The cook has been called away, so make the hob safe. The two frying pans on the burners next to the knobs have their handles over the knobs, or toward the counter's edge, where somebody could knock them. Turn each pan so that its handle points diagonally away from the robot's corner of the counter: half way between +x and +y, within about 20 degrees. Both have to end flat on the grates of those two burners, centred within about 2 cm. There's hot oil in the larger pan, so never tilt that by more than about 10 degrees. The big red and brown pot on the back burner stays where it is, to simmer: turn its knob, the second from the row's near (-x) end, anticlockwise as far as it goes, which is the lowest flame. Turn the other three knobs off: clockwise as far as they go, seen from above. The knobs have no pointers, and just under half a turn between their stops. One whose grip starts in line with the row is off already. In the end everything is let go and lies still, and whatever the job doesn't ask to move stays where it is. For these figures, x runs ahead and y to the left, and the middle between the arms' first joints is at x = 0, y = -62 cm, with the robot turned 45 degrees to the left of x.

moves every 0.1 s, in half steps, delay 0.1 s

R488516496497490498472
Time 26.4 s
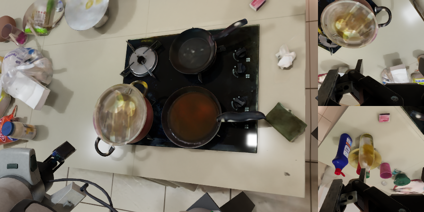C564 R515643379470588538423500437088e602600257 L368642253469588536425501434088e477601151

R475530490493482495472
R457552485491468492473
R442566479488458489489
R445554484488464492500
R440556485488462492500
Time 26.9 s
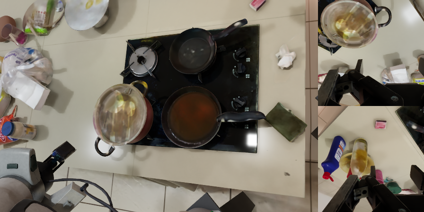C564 R510652376470591529434502425060e602597262 L368642253469588536425501434088e477601151

R439558487488458492500
R449546489490466493500
R443550487490462493500
R439554487490460490500
R446540490493466493500
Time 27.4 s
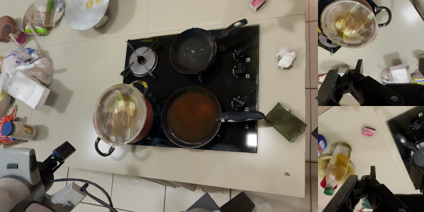C564 R502663373472594517452502412060e601590274 L368642253469588536425501434088e477601151

R441546491492464490500
R438550491491460489500
R446540494492466490500
R440546495492464490500
R436552495494460488500
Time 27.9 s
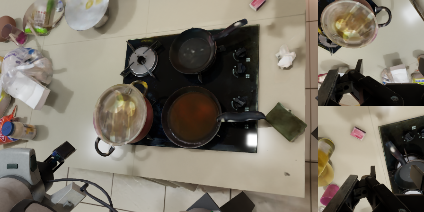C564 R494673369477597508473502404060e595583286 L368642253469588536425501434088e477601151

R445542496494466491500
R440548492495464489500
R435554492496462488500
R444544493497468491500
R440550492496466488500
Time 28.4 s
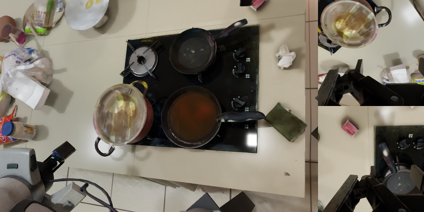C564 R486683366485599502496501400060e584577297 L368642253469588536425501434088e477601151

R437556493497462486500
R445544496498468489500
R440552495499466487500
R436558495499462487500
R443550495500466490500
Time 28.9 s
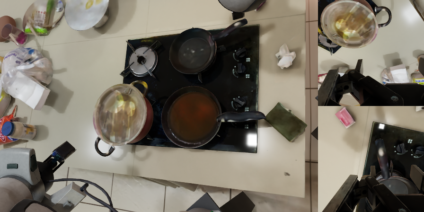C564 R478693363494600500518501402060e570574305 L368642253469588536425501434088e477601151

R446558497501472491500
R453558497502480494500
R460556499501484496500
R465550498499486497500
R468540497499488497500
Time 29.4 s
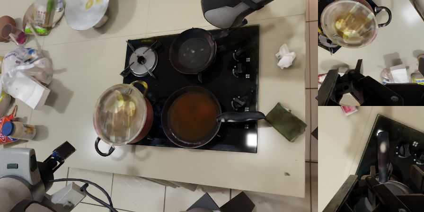C564 R472704362500600500531500405060e557574310 L368642253469588536425501434088e477601151

R471528500498490499500
R474520499499494502500
R477516499
R480516498
R482516497
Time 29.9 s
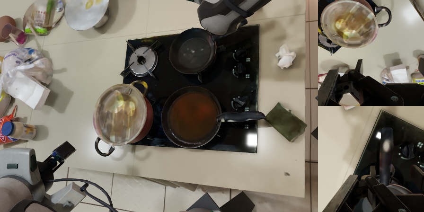C564 R470709362501600500534500406060e551575311 L368642253469588536425501434088e477601151

R482518497
R483518496
R483514496
R485508497
R485502497
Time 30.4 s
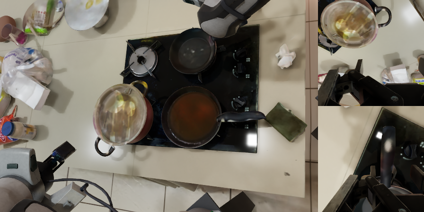C564 R469712362501600500534500406060e548575312 L368642253469588536425501434088e477601151

R485500497
R485498497
R485498497
R489498498
R493500500
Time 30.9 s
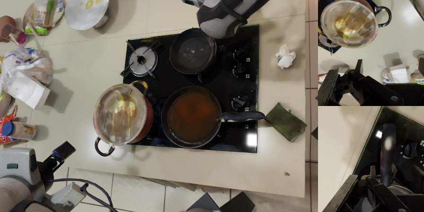C564 R468712362500600500535500406060e548575312 L368642253469588536425501434088e477601151

R494500501
R499502502
hold
hold
hold
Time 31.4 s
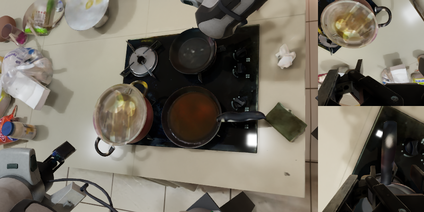C564 R468713362500600500535500406060e547575312 L368642253469588536425501434088e477601151

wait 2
R493502500
R484506501500498500500
R484530501
R487554501
R494570501
R499576502
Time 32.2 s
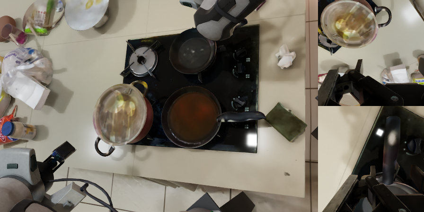C564 R466717362499600500536500407060e543577313 L368642253469588536425501434088e477601151

R500560500
R500542500
R498520499
R497504501
hold
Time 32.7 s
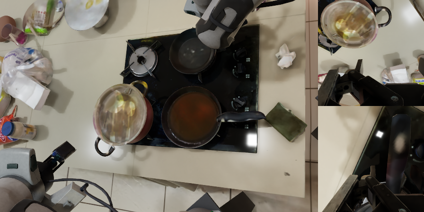C564 R466726362500600500536500407060e535579316 L368642253469588536425501434088e477601151

R498496499
hold
R502498497
R502498497
R503498499
R503498499
R503498499
R503498499500500500460
R503498499500500500460
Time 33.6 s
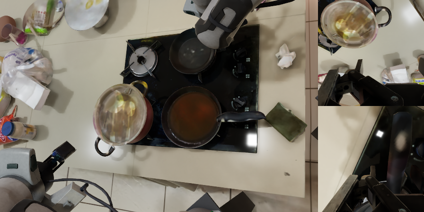C564 R465726362500600500536500407058e534579316 L368642253469588536425501434088e477601151

R503498499500500500460
R503498499500500500460
R503498499500500500473
R503498499500500500474
R503498499500500500474
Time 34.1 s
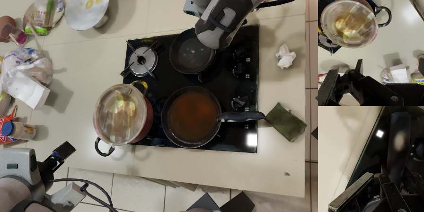C564 R465726362500600500536500407026e534579316 L368642253469588536425501434088e477601151

R503498499500500500474
R503498499
R503498499
R503498499
R503498499
R499496509500490500490
R495496518500480500490
R484496533500466500490
R474496545500456500490
R461496553500450500490
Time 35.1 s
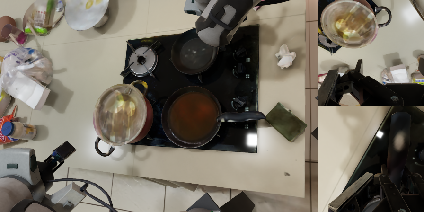C564 R466725365499600500549501413026e534579317 L368642253469588536425501434088e477601151

R451500556499448497490
R444506553499448497490
R439512550498448496490
R434516547498448496490
R433516544498448496490
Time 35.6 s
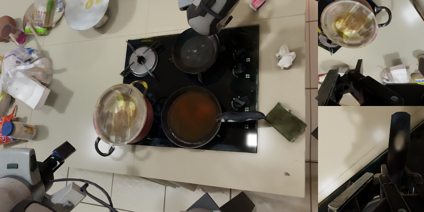C564 R460723374499600501576502435026e531581320 L368642253469588536425501434088e477601151

R428516540498448496490
R429514536498448496490
R427514532498446496490
R426514529498446496490
R426514527498446496490
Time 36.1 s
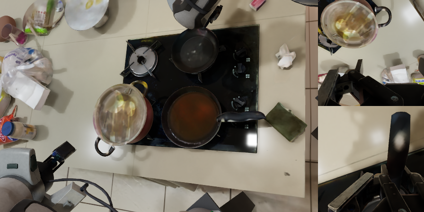C564 R449723379498600501593502465026e525585324 L368642253469588536425501434088e477601151

R427514525498446496490
R428516520499446494490
R427516518501446496490
R428516513502444494490
R428516509502444494490
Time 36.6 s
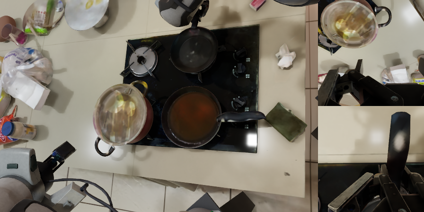C564 R438723381497600500600503498026e520590327 L368642253469588536425501434088e477601151

R430516503502444494490
R430518500502444494490
R430518496500444493490
R434518493500446493490
R449518496500462493490
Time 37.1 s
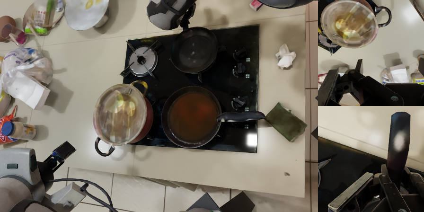C564 R427723379498600500594502533026e515594330 L368642253469588536425501434088e477601151

R456518497501466496490
R462520495501470496490
R466518493502470494490
R468518493502474494490
R470518494502476494490
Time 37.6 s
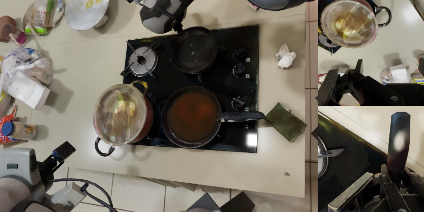C564 R421723377498600500586502551026e513596331 L368642253469588536425501434088e477601151

R473518493500478493490
R475518495500478493490
R475518495500480493490e485528526
R478518497502484494490e488526528
R483520500501490496490
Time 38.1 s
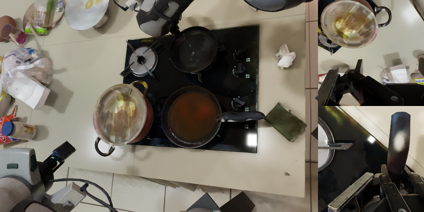C564 R418723375498600500579501561026e512597332 L368642253469588536425501434088e477601151

R489520505501496496490
R491518506
R489518505
R489518502
R490516500
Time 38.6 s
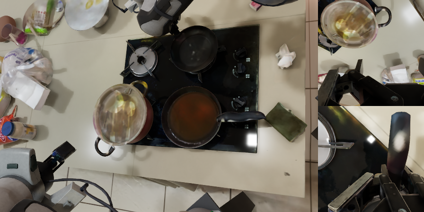C564 R417724376499600500578501563026e512598334 L368642253469588536425501434088e477601151

R492514502
R494508501
hold
hold
hold
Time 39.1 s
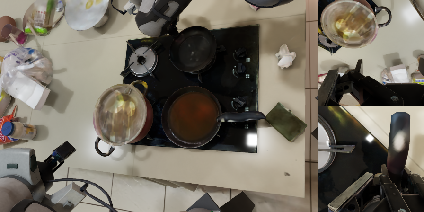C564 R416726376500600500578500563026e510600335 L368642253469588536425501434088e477601151

hold
hold
hold
hold
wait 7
R504500501
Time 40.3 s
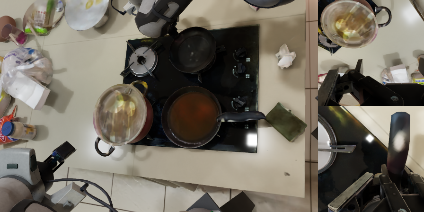C564 R416726376500600500578500563026e510600335 L368642253469588536425501434088e477601151

R504500501
R504500501
R504498501500500500520
R504498501500500500520
R504496501500500500520
R503492502500500500512
R499468504
